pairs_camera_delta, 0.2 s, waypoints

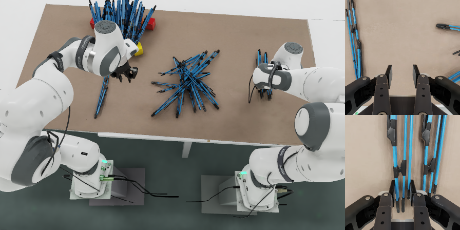R 459 -128 1213, -1 35 94, 100 4 -1, 24. L -217 -163 1089, 0 37 93, 100 8 -3, 38. Camera 1097, 0 -38 -93

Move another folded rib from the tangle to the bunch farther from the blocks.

R: position x=+6 y=+1 z=+5 rotation rx=-0.2 ry=+2.0 rz=-0.3 grip=-24 | L: position x=+0 y=+0 z=+0 grip=-1
